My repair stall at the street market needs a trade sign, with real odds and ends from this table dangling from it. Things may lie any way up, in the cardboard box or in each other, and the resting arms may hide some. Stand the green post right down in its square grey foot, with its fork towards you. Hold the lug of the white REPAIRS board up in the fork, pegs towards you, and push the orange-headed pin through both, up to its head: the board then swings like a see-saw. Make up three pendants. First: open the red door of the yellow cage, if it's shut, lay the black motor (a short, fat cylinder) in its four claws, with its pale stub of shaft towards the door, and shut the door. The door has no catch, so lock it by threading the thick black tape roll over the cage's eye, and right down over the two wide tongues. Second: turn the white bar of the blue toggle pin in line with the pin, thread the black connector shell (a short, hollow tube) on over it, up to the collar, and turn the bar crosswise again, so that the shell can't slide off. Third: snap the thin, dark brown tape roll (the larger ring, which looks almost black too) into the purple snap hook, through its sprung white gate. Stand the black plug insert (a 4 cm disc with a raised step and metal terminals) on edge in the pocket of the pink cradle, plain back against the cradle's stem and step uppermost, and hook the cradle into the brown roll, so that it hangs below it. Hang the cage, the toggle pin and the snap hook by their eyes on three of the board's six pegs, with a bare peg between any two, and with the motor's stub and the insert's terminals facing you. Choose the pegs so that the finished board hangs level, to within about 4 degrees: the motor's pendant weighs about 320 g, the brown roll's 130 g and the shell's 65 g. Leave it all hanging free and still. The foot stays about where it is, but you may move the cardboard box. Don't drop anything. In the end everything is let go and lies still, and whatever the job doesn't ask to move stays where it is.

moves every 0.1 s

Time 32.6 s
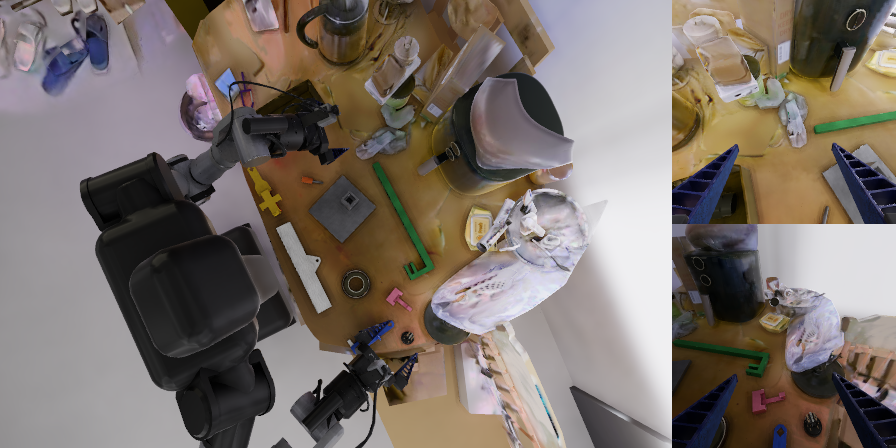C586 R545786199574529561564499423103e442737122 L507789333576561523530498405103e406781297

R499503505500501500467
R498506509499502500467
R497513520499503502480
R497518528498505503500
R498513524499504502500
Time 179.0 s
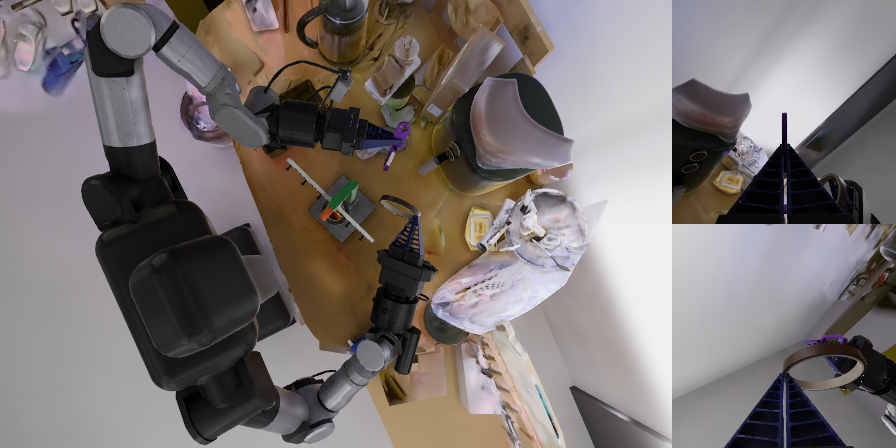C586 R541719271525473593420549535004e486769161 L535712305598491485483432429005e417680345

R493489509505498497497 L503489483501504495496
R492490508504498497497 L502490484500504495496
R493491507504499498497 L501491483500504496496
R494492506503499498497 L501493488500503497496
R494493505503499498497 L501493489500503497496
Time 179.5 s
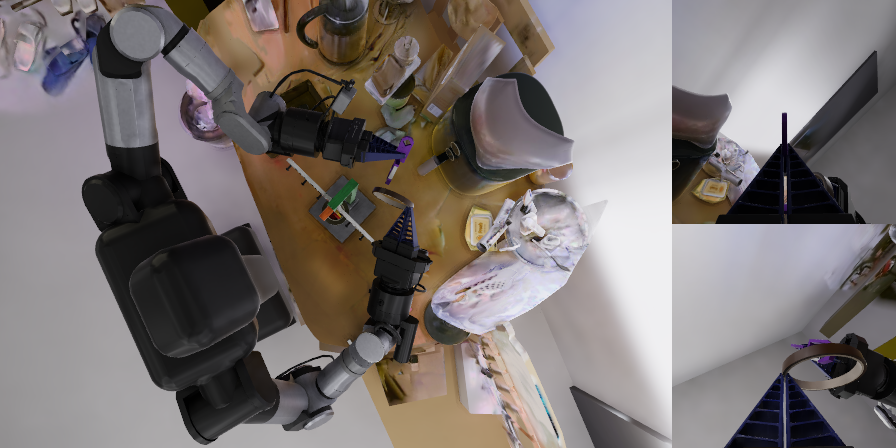C586 R537715275521467592421550536004e485771167 L535708298596484479473434430005e421680344

R496494504502499498497 L501495492500502498496
R498496502 L500497495
R499496502 L500497496500501498496
R498496502502500499497 L500496494
R496495502 L500497494500501498496
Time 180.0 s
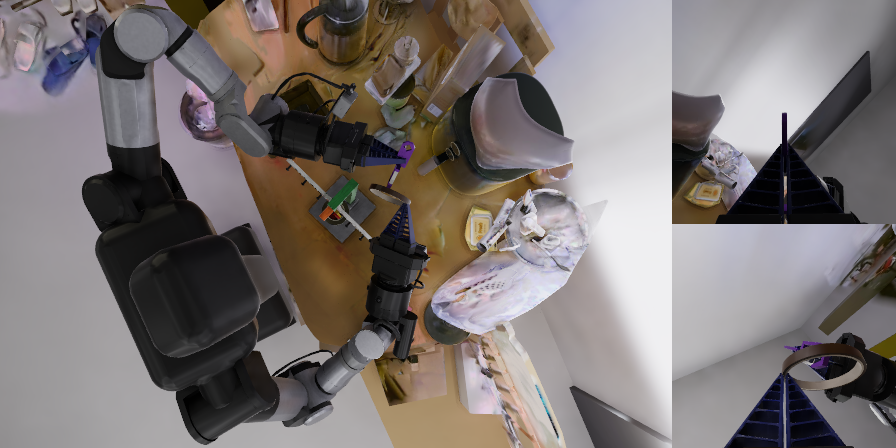C586 R536714276519465592422551536004e485772169 L535706295595481477470435430005e422680344

R497496502502499499497 L500496494
R497496502 L500498494500502499496
R500497501 L500498496
R501497500
R500497500
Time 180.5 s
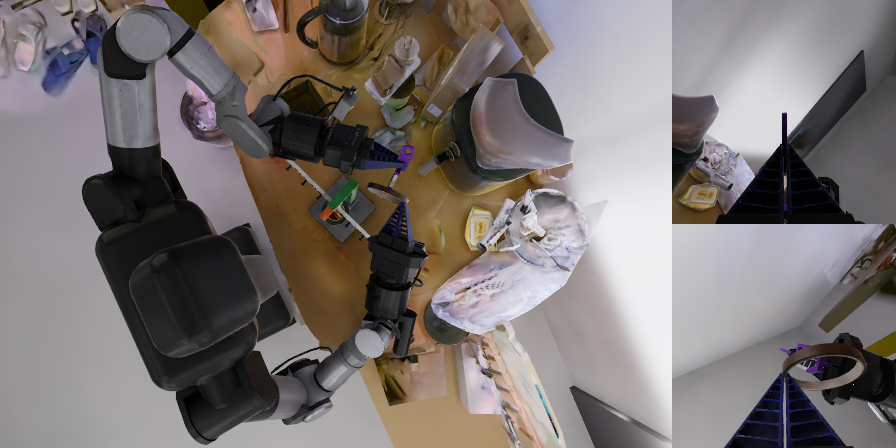C586 R535714277518464592421551535004e484773170 L535705293595480475468436431005e423680344

R500497500
R501497500
R501497499
R501497499
R501497500
R501497500
R501497499
R501498499
R501498499
R501497500
R501497499
R501498499
R501498499
R501497499
R501497499
R501497499
R501497499
R501497499
R501498500
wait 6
R501502501
R501503502
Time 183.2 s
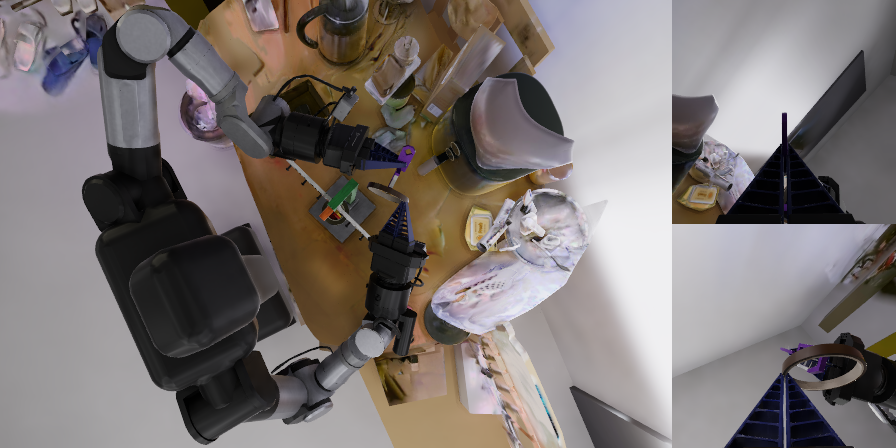C586 R535714277518464591422551536004e484773171 L535705293595480475468436431005e423680344

R502505505
R502507507
R502508508
R503508508
R502507507
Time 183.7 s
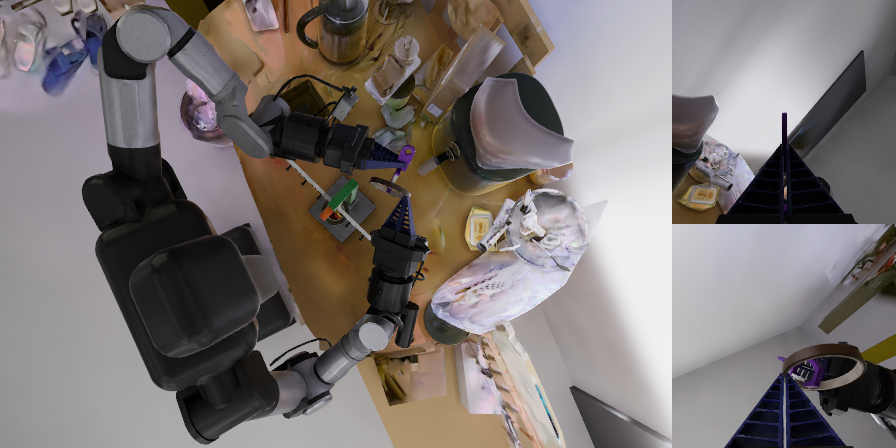C586 R537717280518463591422551536004e484774174 L535705293595480475468436431005e423680344

R502508506
R501509504
R501509502
R501507501
R501507499e499500495
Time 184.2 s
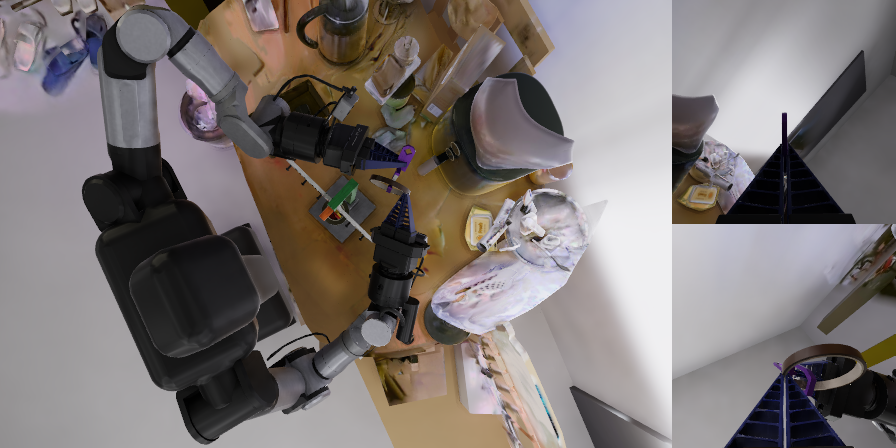C586 R537719282518463591422551536004e482775176 L535705293595480475468436431005e423680344

R500507498e498500494
R500509499
R499507499
R499505499
R499503499
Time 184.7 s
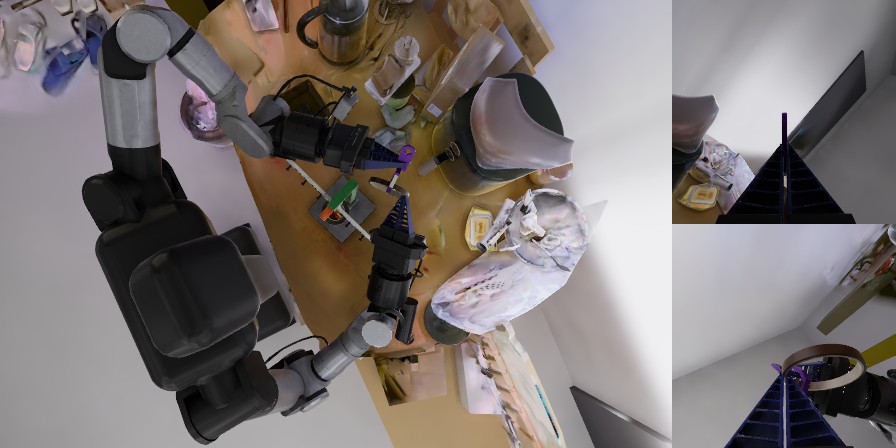C586 R537722281518464591422551536004e482775175 L535705293595480475468436431005e423680344

R500502499
hold
hold
R500501500500501501522
R500501500500501501522
R499500500500500500516
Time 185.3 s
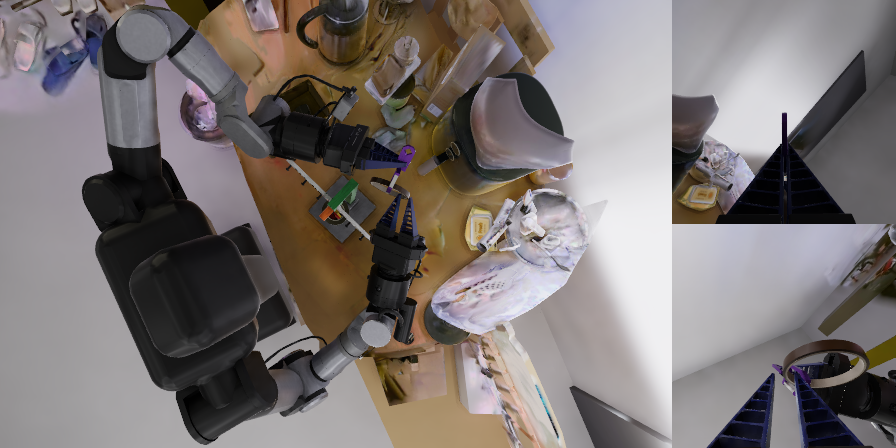C586 R537722281519464591422551536024e481775175 L535705293595480475468436431005e423680344

hold
hold
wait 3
R500501499
R498504492
R497506486
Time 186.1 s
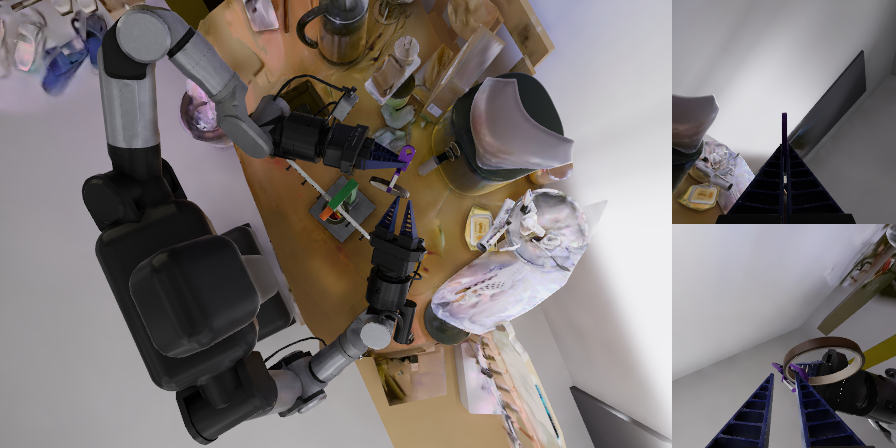C586 R536723279519464591422551536025e480775173 L535705293595480475468436431005e423680344

R493506483499498501500
R489504482498497501500 L500500501
R485499490497494502500 L502500507503497500496
R480494500496492504500 L504500513505495500496
R476489509494490504500e524482477 L506499524509492501496
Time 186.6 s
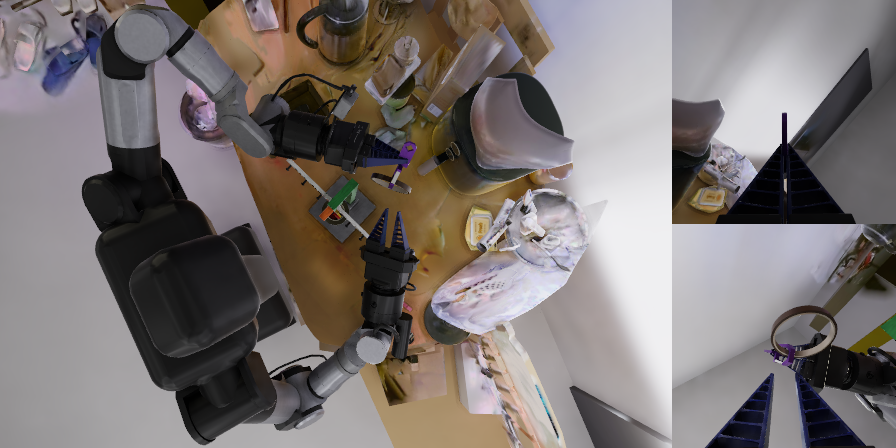C586 R529723274512469595416548526025e481773165 L536705297596482478472440425005e422680343

R474487513492488504500e532477478 L507500533512489502496
R474488513492489504500 L505499537512489502496
R477490511493491503500 L503501537512490502496
R482493508495493502500 L502501530509492501496
R485494507494494502500 L498504529508494502496
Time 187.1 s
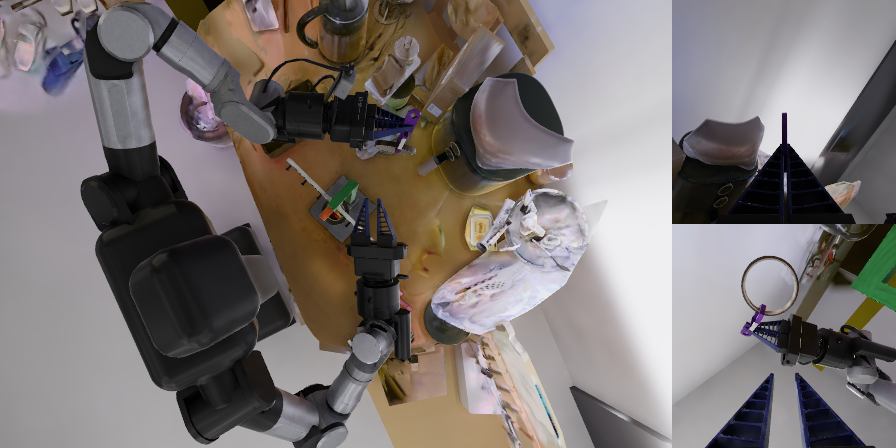C586 R519719280498482598410543506025e494762157 L538706313599488491486456411005e416678344

R483495507493494503500 L494506534509493504496
R483494507494494502500 L494506536509493504496
R484495506494494502500 L490508530508495504496
R485495506493494502500 L485511531507496505496
R484495506492494502500 L482512532506497505496
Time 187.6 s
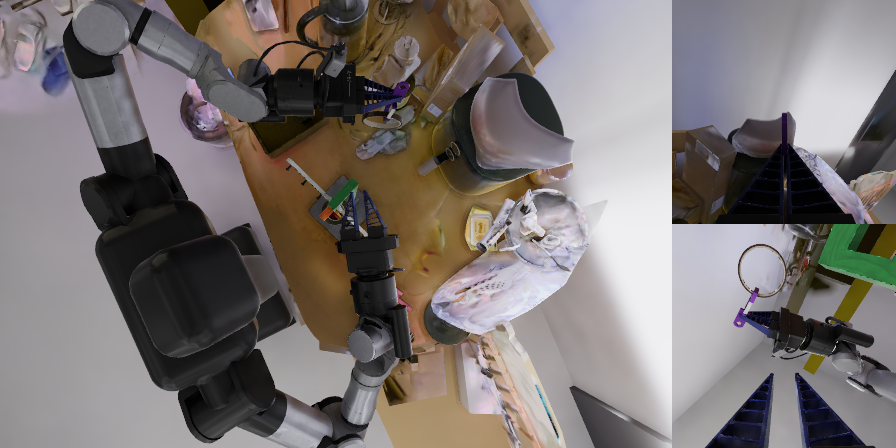C586 R512716283488494599407537491025e503750154 L533711329600497498497470405005e405681346

R489497504495496501500 L489507519504498503496
R490498503496497501500 L487509516502499503496
R488499504493496502500 L480514517503500505496
R486496504492495502500 L475519523503499506496
R490498503495497501500 L484510512502500503496
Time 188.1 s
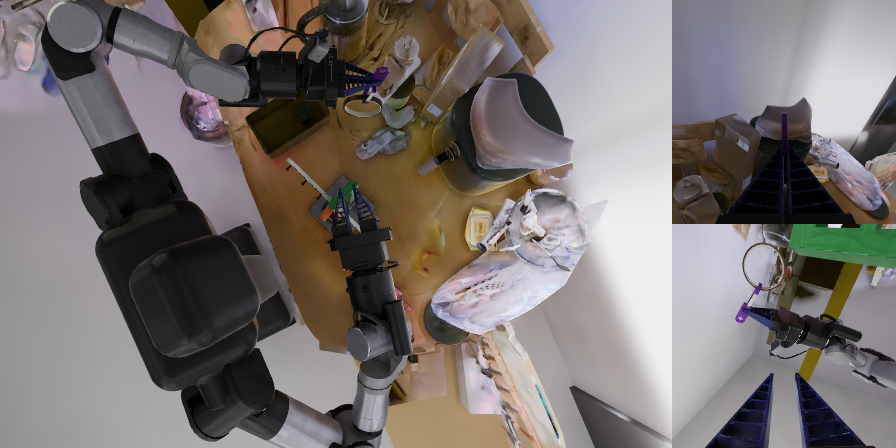C586 R507715285481504598407532481025e510740154 L524717338600504500501476403005e391689348

R490499502495497501500 L483512509501501503496
R488499503493497502500 L476517508501503505496
R487497503492496502500 L472520512500502505496
R491499502495497500500 L482512508501501503496
R493499502495498501500 L481514504500502503496
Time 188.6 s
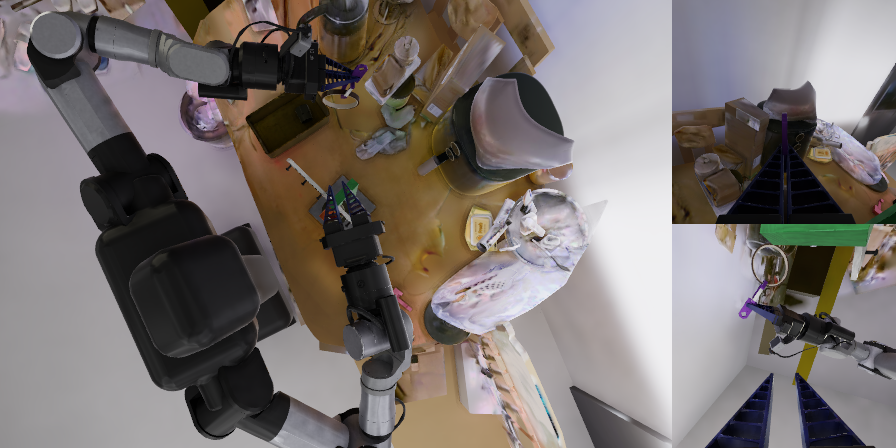C586 R502714286476513596407526473025e514731155 L514725342599512496498479402005e379699347

R491500503492498502500 L475518501501504504496
R490499503491497501500 L471523504501503504496
R494500502494498501500 L481514502500502503496
R494499502495499501500 L481515499499502502496
R492500502492498502500 L475518496501504502496
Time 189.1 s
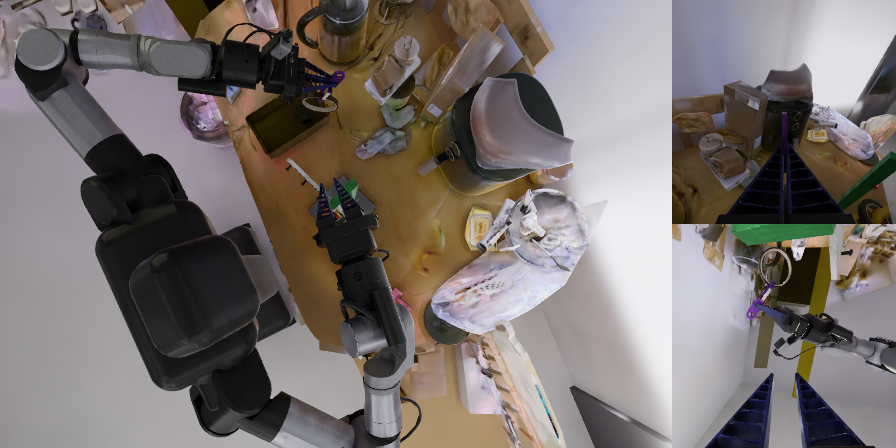C586 R497713287472524593408519467025e517723158 L502733342598517490494480402005e369707342

R491499502491498502500 L471523495500505503496
R495499501494499501500 L482515497500503502496
R495500501494499501500 L482515495500503501496
R494501501492499502500 L476519490500505501496
R492499502491499501500 L472522488499506501496
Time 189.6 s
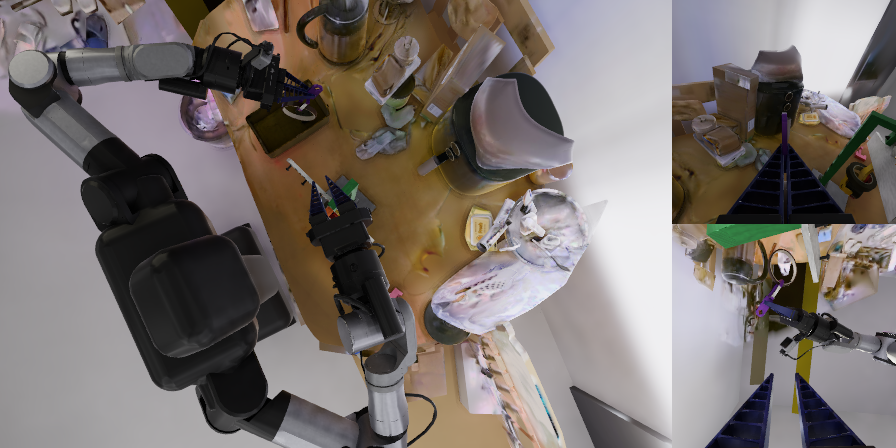C586 R493713288468536588408511462025e520716162 L490743338596520482486481403005e359717335

R495499501494499501500 L482513492499504500496
R495498501494500501500 L483512491499504499496
R494500501492500502500 L479515484500507498496
R493498502492500501500 L475519481499507499496
R496500502494500501500 L484512489499504499496
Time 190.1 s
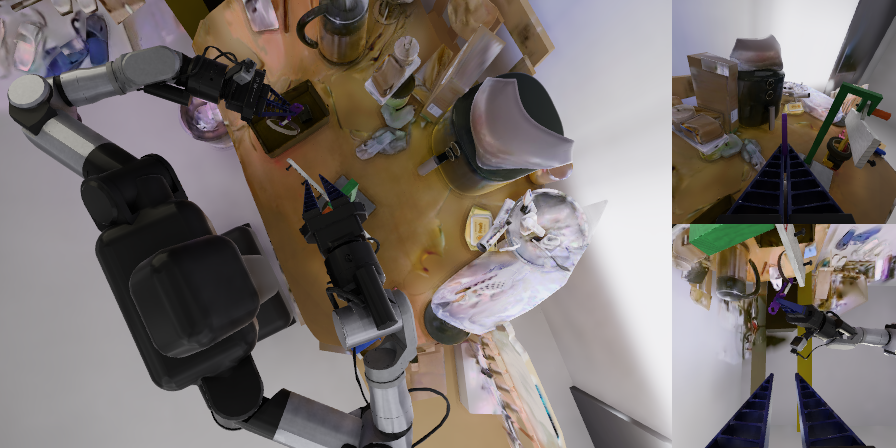C586 R491713288467546583408504461025e521709167 L480750331594518472475481405005e353727326

R496499501494500500500 L485511486499505498496
R495500501492501502500 L481512478500508496496
R493498501491500502500 L478514474499509495496
R496499501494500501500 L487508485499505497496
R497498502494501501500 L490507483498506495496
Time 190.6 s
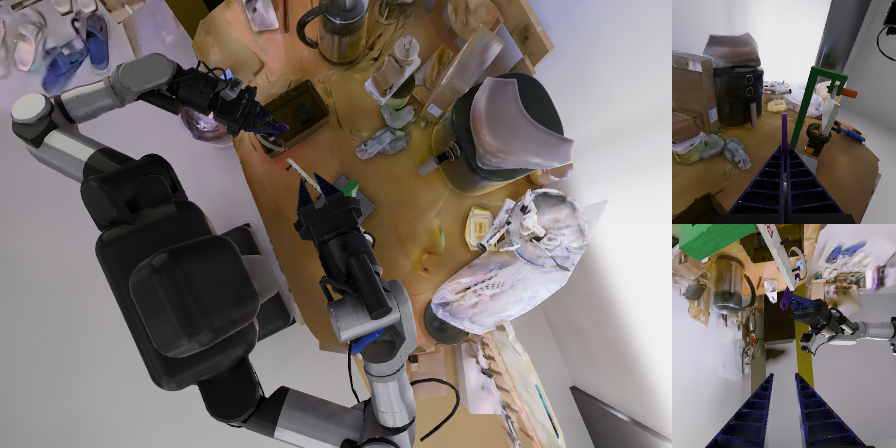C586 R488712288466555576408496462025e522703172 L471755321591512460462484409005e350734319

R495499501491502501500 L486508473499509493496
R494497501491502501500 L486509472498509493496e499514489
R495497501490503501500 L490508471498510491496
R495497501488503502500 L493509468497511489496
R496496501492502501500 L496506478497507492496
